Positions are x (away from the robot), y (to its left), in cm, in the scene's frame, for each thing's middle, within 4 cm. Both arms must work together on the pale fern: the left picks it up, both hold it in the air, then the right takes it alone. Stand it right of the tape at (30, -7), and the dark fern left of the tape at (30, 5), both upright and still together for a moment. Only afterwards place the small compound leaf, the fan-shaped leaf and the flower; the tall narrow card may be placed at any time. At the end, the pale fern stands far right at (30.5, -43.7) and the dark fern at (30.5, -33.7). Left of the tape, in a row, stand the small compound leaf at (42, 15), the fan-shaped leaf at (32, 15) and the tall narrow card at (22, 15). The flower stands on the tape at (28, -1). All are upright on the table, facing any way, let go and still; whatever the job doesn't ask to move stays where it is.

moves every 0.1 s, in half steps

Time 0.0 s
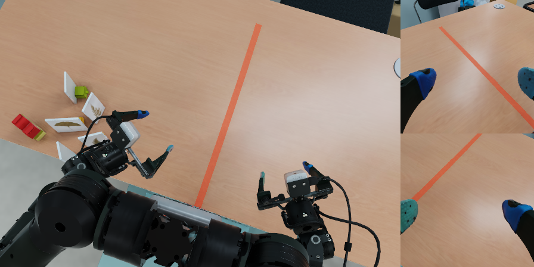C575 R546711290485550585597489523093e541669196 L474702309576532556559501419093e412669236

L478504510497496503500
L458508521494492506500
L422520537484482518500
L398526546478474525500
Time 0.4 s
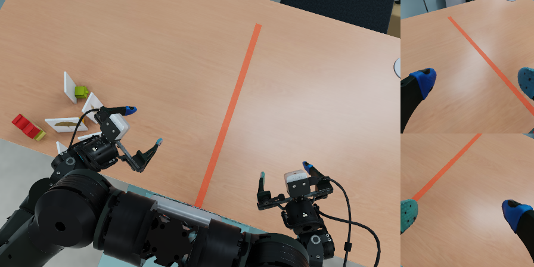C575 R546711290485550585597489523093e541669196 L465704314569541559566498424093e410667238

L386526553472468529500e466470529
L381526554468464530500e466472538
L381524554464464529500
L381522554463462524500
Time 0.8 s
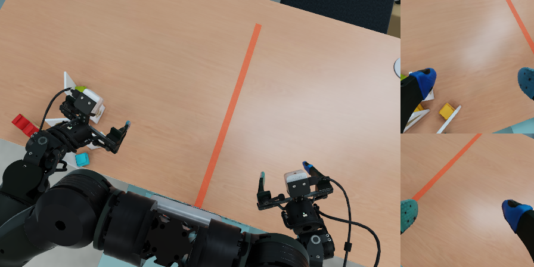C575 R546711290485550585597489523093e541669196 L442709324545567559582495444093e404662244

L381514556466464521500
L383508556470466516500
L406502547479476513500
L428500537487484509500
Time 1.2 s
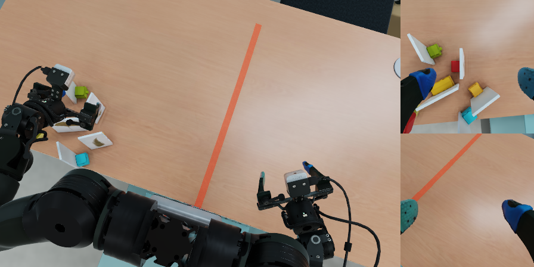C575 R546711290485550585597489523093e541669196 L423711333526581552592495461093e401659254

L463498520495492503500
L484498510
L499498504
L499498504
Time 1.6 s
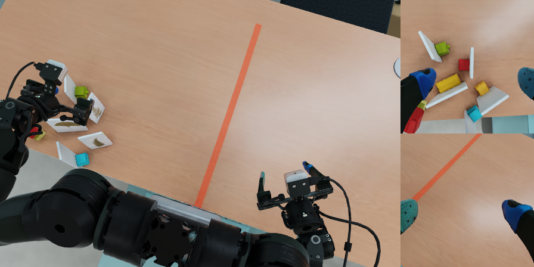C575 R546711290485550585597489523093e541669196 L420711334524582551593495463093e400659256

L499498504
L499498504
hold
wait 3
L501522502
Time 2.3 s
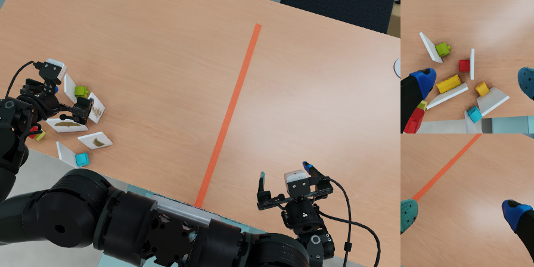C575 R546711290485550585597489523093e541669196 L420711335525582552593495464093e400659257

L501546502
L501574496498502501495
L501586496498502501495
L506584502498502499477
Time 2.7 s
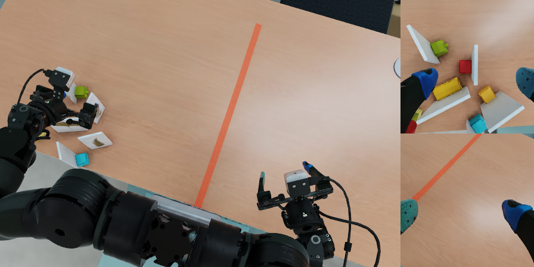C575 R546711290485550585597489523093e541669196 L420725336525582552593496462084e402663260

L509578511499500498480
L510562514499500498468
L510546514499500498478
L508524509500500500460
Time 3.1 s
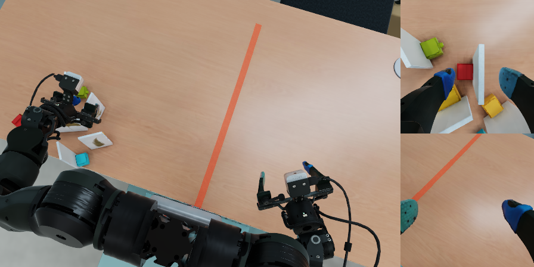C575 R546711290485550585597489523093e541669196 L421735338525582551592495462043e405669265

L506510502500500500460
L504502499501500498463
L502502499501500498482
L502502499
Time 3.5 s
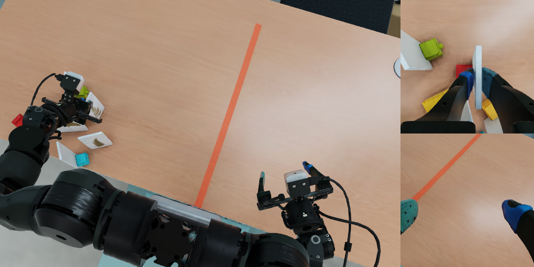C575 R546711290485550585597489523093e541669196 L421736338525582551592495462005e406670265

L502502499
L503502497
L502490499
L502478499
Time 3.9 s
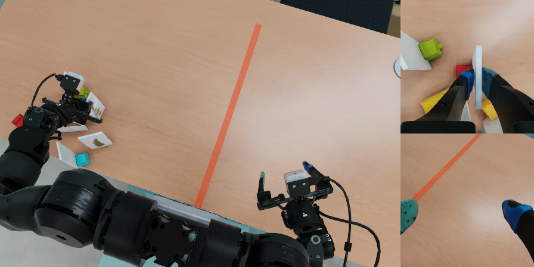C575 R546711290485550585597489523093e541669196 L422735338526582551592494462005e405669265

L501458498
L498442501
L499460502
L500486500
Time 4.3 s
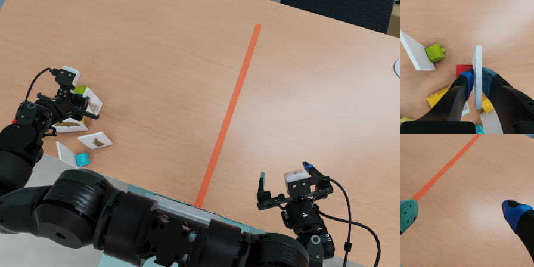C575 R546711290485550585597489523093e542670196 L422728338526582552592495462005e403665263

hold
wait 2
R479506506501488498495 L510482495499504502496
R459512512501478496495 L519464493499506504496
R438518519504460493480 L558466482504522507496
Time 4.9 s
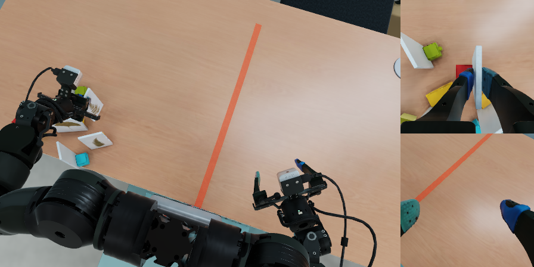C575 R541712292478550584594487533085e544671199 L424724337526583550591497459005e402663262

R428520522507446492482 L590478471509538511496
R430522523509440492472e569510556 L615496453512552510496
R435520522509440492481e572508566 L619504446514558510496
R436522518509438490479 L610506441514560510496
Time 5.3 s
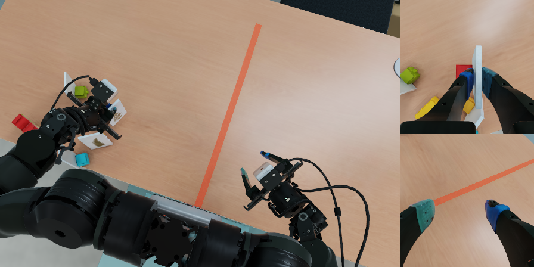C575 R527716296448547571572479566052e554673209 L444724328535582547572509431005e401662262

R434520518512438493488 L603502442514562508496
R435522520514440496492 L597496444517562507496
R433524519513442498500e528518594 L593494443517562507496
R425526521513442500500e519518604 L590492439517562507496
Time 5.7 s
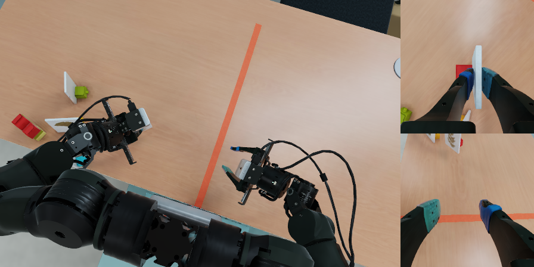C575 R512720298423543547537470588041e558678225 L461724317546580538536522409005e402664263

R423532518516440496500 L590490438517562505496
R433528521511456499500 L596488433516560503496
R442522518506470502500 L603488429515558500496
R470514510502486501500e499498546 L589488441511542497496
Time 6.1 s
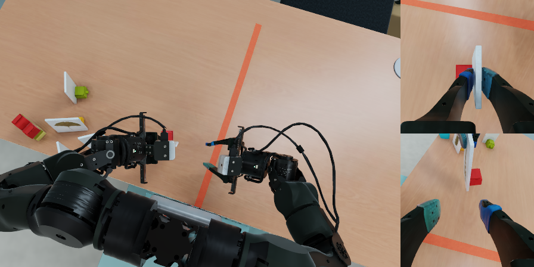C575 R499725301412540527512464592041e557682240 L478723304557578526497533406005e405668265

R490506505e511490526 L572488457507528496496
R506506502 L537492480504514499496
R506504502 L517494493501506498496
hold
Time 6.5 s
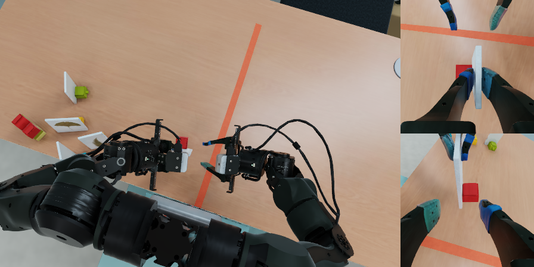C575 R498725301412540526510464593041e558681243 L485722300559577522489535407005e408672265

hold
hold
hold
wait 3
R482512503
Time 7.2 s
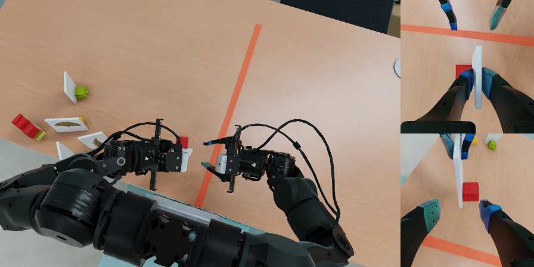C575 R499726302412541526511464592041e557681244 L485722300559577522488536407005e408672265

R464524508
R445530510498498501500
R442532514
R452526513498498499500e473510534
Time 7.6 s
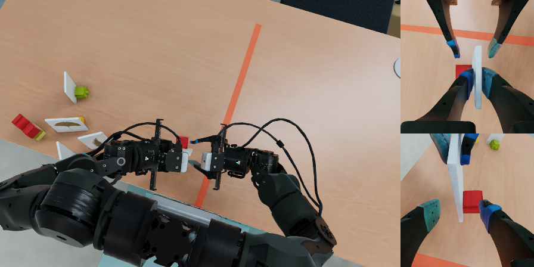C575 R489731304412540526511465593041e551684248 L485722300559577522488536407005e408672265

R462520509e481504530
R482512505499498498460
R491502501498500499460
R498498499500500500473
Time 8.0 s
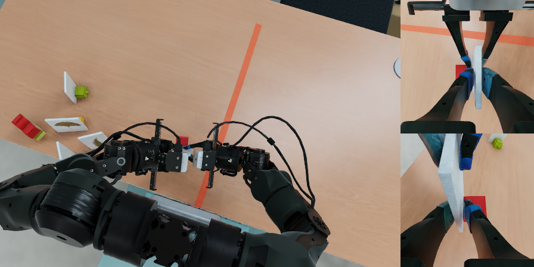C575 R486734305413542525510465593006e549684251 L485722300559577522488536407005e408672265

R498498499500500500493
R496498499
R496498499
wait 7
L500500500500500500530
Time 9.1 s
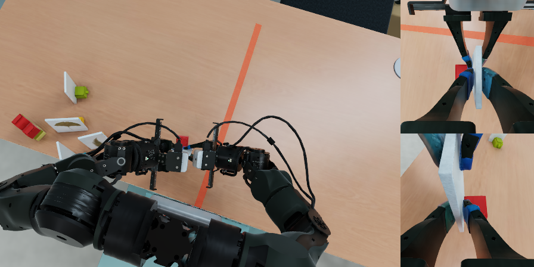C575 R486734305413542525510465593005e549684251 L485722300559577522488536407008e407672265

L500500500500500500530
L479498502500496500522
L457496504500492500500
L425510513497472503500
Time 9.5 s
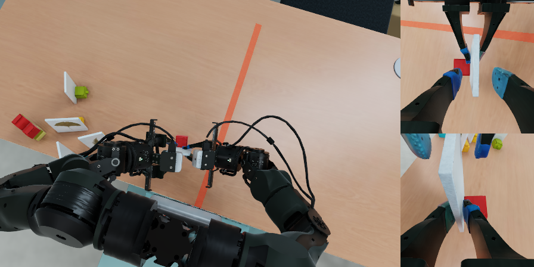C575 R486733305413542525510465593005e549684251 L480722300559577525493535407033e405668264

L409522518493454504500
R526506504495508503496e514492502 L403518529489440507500
R549510511491518503496e522488496 L405506544488434507500
R585522517481534501496 L411490550490432505500e485464493
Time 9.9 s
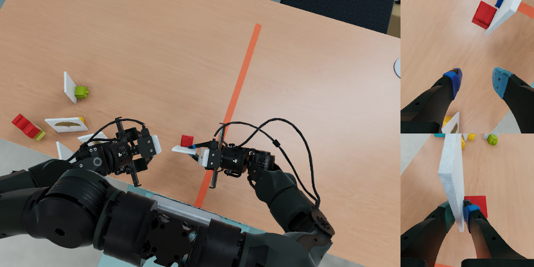C575 R491734307414540531519470593005e551683250 L463723307544580540532527409033e400660260

R599520524475548505495 L416482548491432503500e488470492
R602522523472556508495 L423478539489434501513
R595528516472556510496 L424476536490434499513
R592530515475556513496 L424474531490434497521
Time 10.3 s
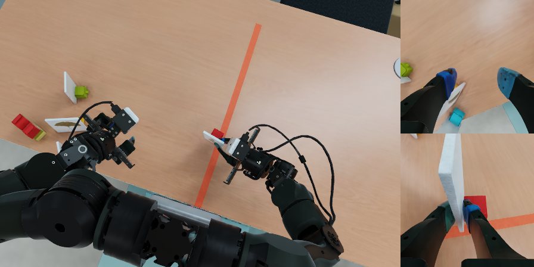C575 R510737313427541554555488583005e554683244 L449719314523584549571520432048e399656257

R596534515475556513495 L421474526491432495514
R579546507480544511495 L416476516491432495522
R562552502485534508495 L411478504491432495516
R532544499492520506495 L411486475490432493521
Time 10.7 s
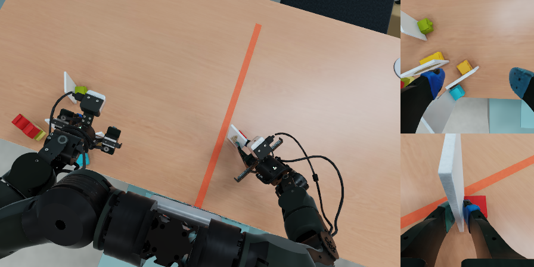C575 R524745314440543568576503565005e552685243 L433715317504587549595512471076e401658248

R515532500497510503495e490502526 L414494453490432491513
R508520502e494498525 L416508426490432491509
R504516501 L417512416493432489500
R502508501 L423512431494446492500e558508419
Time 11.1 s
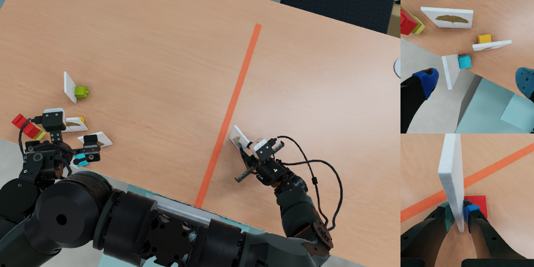C575 R525748315442542570578505562005e550685246 L418716303490590542599504515087e409658232

R501504498 L425504456497460495500e547514448
R501504498 L453502484501478498500
R501504496 L476500495499490502500
R501504496 L494500500
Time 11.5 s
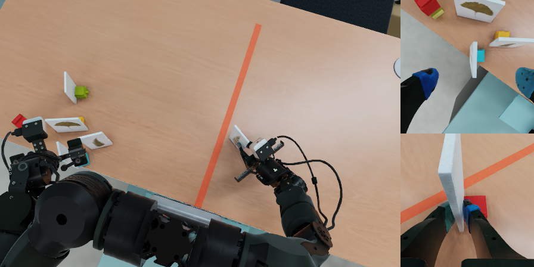C575 R525748315442542570578505562005e550685247 L411717299487591540596502528087e414659227

R501504496 L496500501
R501504498 L496498501
L496498501
R501504496 L496500501
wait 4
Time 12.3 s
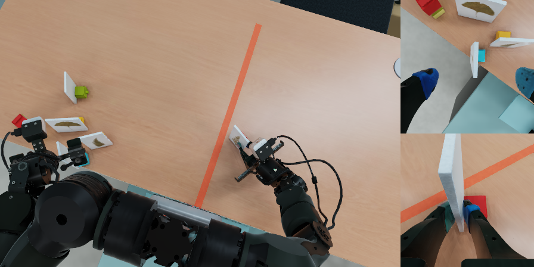C575 R525748315442542569578504563005e550685247 L411717299486591539596502528087e414660227

L496522507500500500481
L494544513500502500481
L498556514501502498468
L498556514501502498478
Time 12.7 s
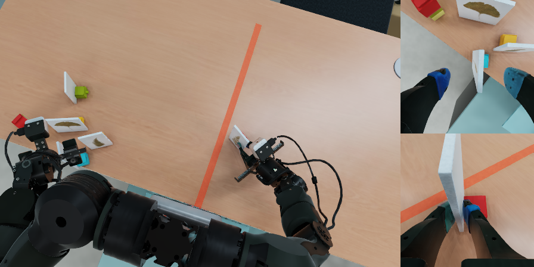C575 R525748315442542569578504563005e550685247 L409724302486591540596503529055e413663230

L500534508500502500460
L501514502498502499460
L504502501500502500463
L504502499500502500482
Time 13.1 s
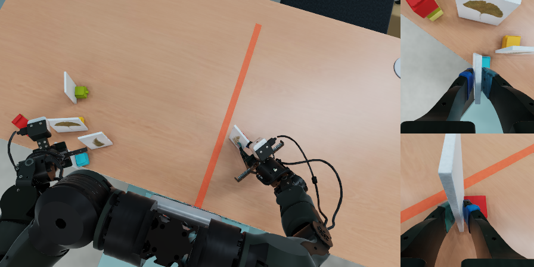C575 R525748315442542569578504563005e550685247 L408727303485591540596503528005e413665231

L504502499
L504502499
L504502499
L504490499
L504476499
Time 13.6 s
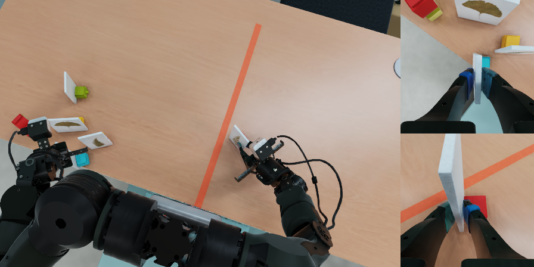C575 R525748315442542569578504563005e550685247 L409726303486591539596503527005e413664231

L501456498
L495442503
L495460503
L497482503e506502495
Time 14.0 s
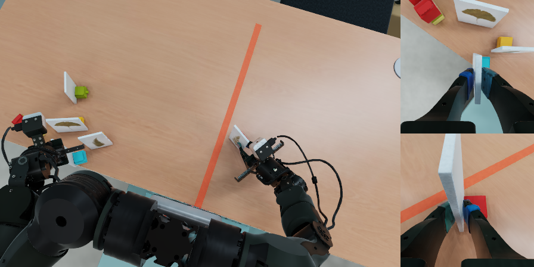C575 R525748315442542569578504563005e550685247 L409719303486591539596503527005e412662230

L499496498e507506496
L498496501
L499494504
L497494503
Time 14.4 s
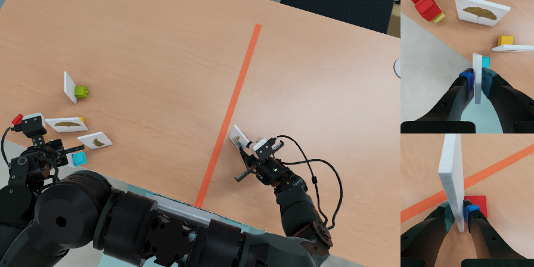C575 R525748315442542569578504563005e550685247 L409719302486591539596503527005e413662230

L499496502
hold
hold
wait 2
R500500500500500500530 L505482497501504498496
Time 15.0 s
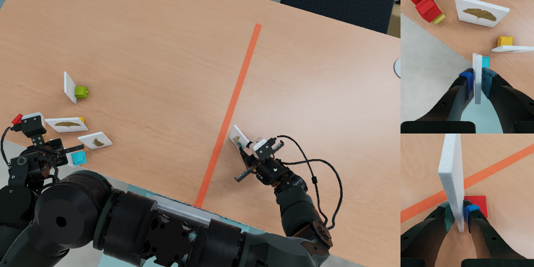C575 R525749315442543569578504563008e550685246 L409718303486591540596503527005e413662229

R500498500500500500530 L511462497500508500496
R502484499501500502522 L533476493498520501496
R503470497 L553502489496532501496
R509452492498500499500 L576524492492550498496e498504506
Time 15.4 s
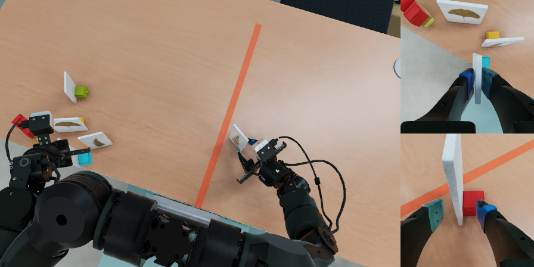C575 R527747313443546568578504563033e553683243 L416715302493591540599503511005e412660229

R509438490495498496500 L586530499490562499496e489512524
R507412492492498493540 L592522513492566498496
R502398494488498492540 L592512522494568500496
R497400495494496494540e552446468 L596506529498568501496
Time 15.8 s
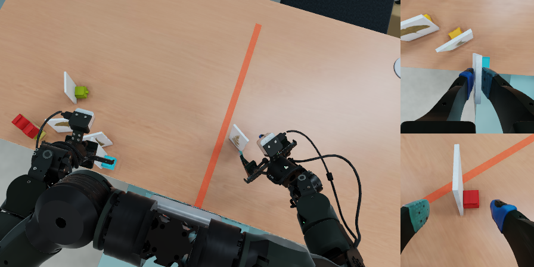C575 R531734310448557563579504561072e563676233 L433719304510593535594502467005e408662238

R495412496497496497521e541452481 L600502535501568498496
R493450496498496499509 L611502540506566495496
R491472503 L618504544508564494496
R494488505 L607516539506550495496
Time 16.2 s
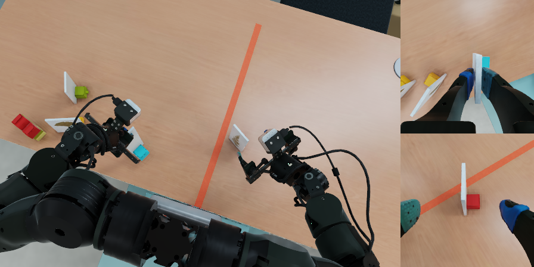C575 R530726309448560561578505563087e567671231 L456719312529591531571501430005e405668256

R494492505 L591526536504536499496
R496492505 L560536522499518502496
R496492505 L540538512
R497494503 L514536502
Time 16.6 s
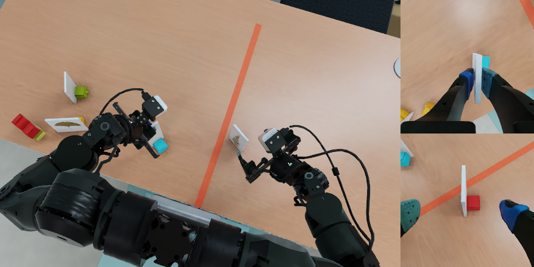C575 R530726309447559561578505563087e567671231 L467724316532590528562503422005e411676265

R498496501 L507530498
L501518498
L501510498
L499506498
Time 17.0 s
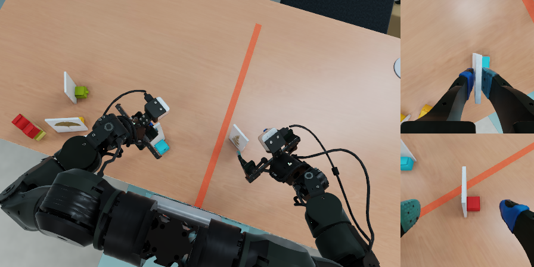C575 R530725310447559561578505563087e567671231 L468727317532591528562502422005e412677266

L499506498
L499506498
L499506496
L499506496
L499504498
L499504498
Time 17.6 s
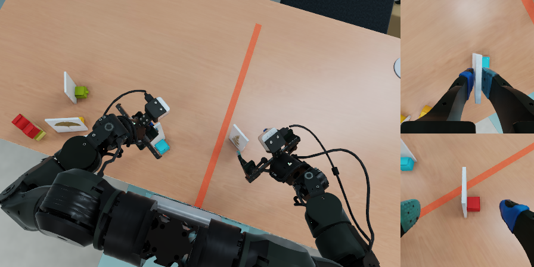C575 R530725310447559561578505563087e567671231 L468727317532590528562503422005e412677266

L499504498
L499504498
hold
L499502498
L499502498500500500530
L499502498500500500530
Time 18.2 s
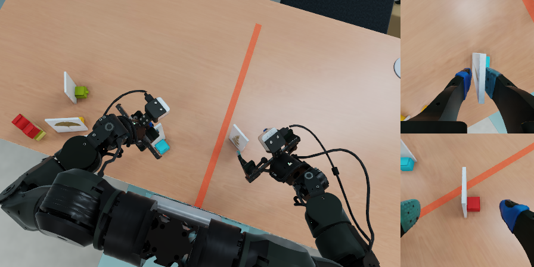C575 R530725310447559561578505563087e567671231 L468727316532591528562502422021e412677266

L497476497500498500522
L497450497
L486428498502484501500
L475420499499470502500
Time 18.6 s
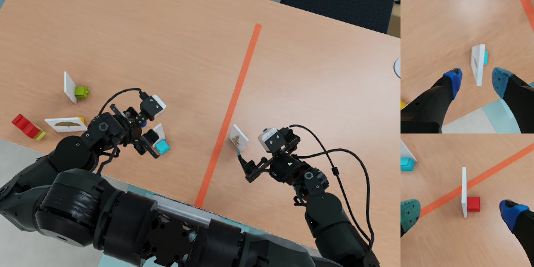C575 R530725310447558561578505563087e567671231 L465720315528592528568501427033e410675265

L451442502498462501505
L431468508499456502505
L411498504494444505526
L410508502495436503523e483476459
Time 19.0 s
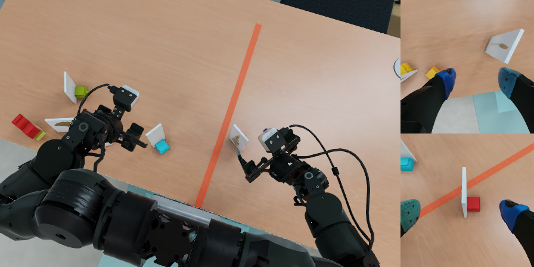C575 R530725310447558561578505563087e567671231 L452715316516593532589500455053e407672259

L413520499498432499536e494486450
L414530495501434498524
L416538487503432497522
L415542483504432499511
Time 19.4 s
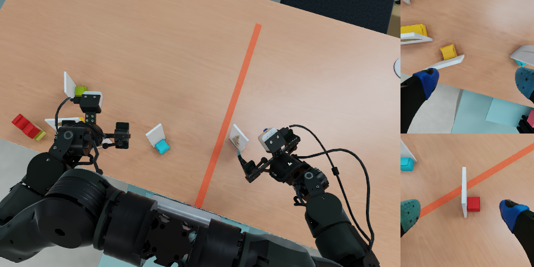C575 R530725310447558561578505563087e567671231 L436722314502593537600498500089e409672248

L426538484502446499506
L433530488502460499500e540522458
L459514496504478501500e528516475
L485502500502492501500
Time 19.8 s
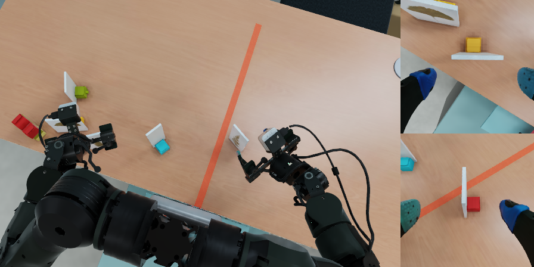C575 R530725310447558561578505563087e567671231 L426728311493593536597498524092e415675241

L496494505
L498492508
L498492508
L498492508
L498492506
L499496504
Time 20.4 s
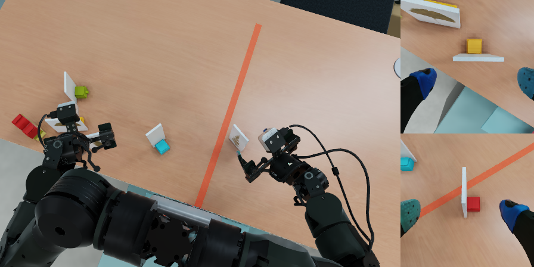C575 R530725310447558561578505563087e567671231 L425728312493593536597498524092e415675241

L501496504
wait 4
L501512504
L500522506
L501538511
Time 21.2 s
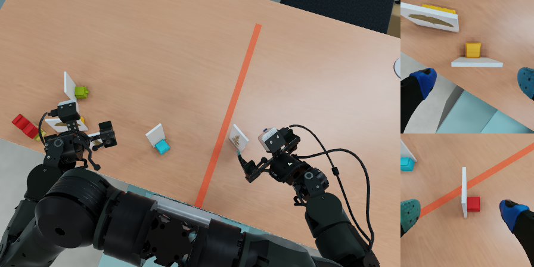C575 R530725310447558561578505563087e567671231 L425729314493592538597498523092e416676242

L502550513
L501548509e524526511
L501540504e523522507
L502524501499500498460
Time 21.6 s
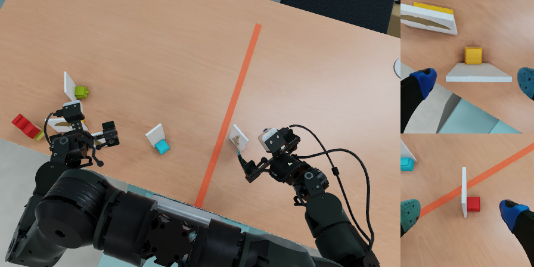C575 R530725310447558561578505563087e567671231 L425736316493592538597498523086e419679244

L502512501498500499460
L502506499498500499460
L503506497498500499460
L501506496498500499460
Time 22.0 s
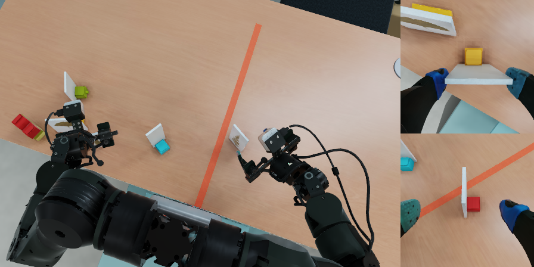C575 R530725310447558561578505563087e567671231 L425737316494592538597497523064e419680244

L501506496498500499460
L501494496
L501480496
L501460498
L497442503
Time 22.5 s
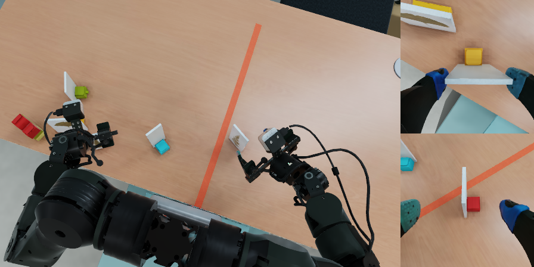C575 R530725310447558561578505563087e567671231 L426733315494593536597497523064e418679244

L496458505
L499482504
L501496498
L499496498
L500496500
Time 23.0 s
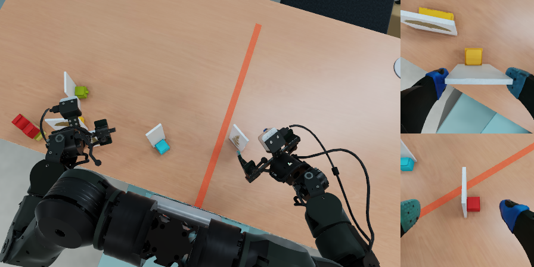C575 R530725310447558561578505563087e567671231 L425729315494593537597498523064e417678244

L500496500
L499496502
hold
hold
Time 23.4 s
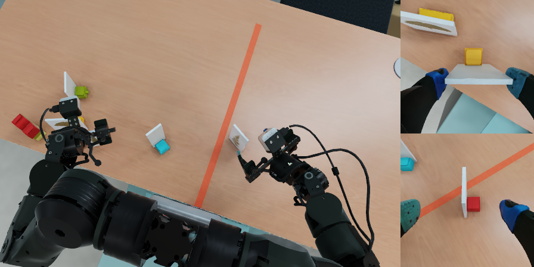C575 R530725310447558561578505563087e567671231 L425729316494593537597498523064e416678244

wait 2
L507478504500502500490
L516454509500506500490
L554444535504520501490
L589450552506532502490e497518570
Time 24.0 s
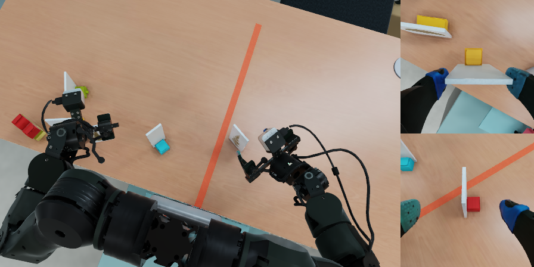C575 R530725310447558561578505563087e567671231 L431722319496593536599499515064e414677250

L618466565507546498490e511528589
L630482567507552498490
L633496557504556499490
L634504547502558499490
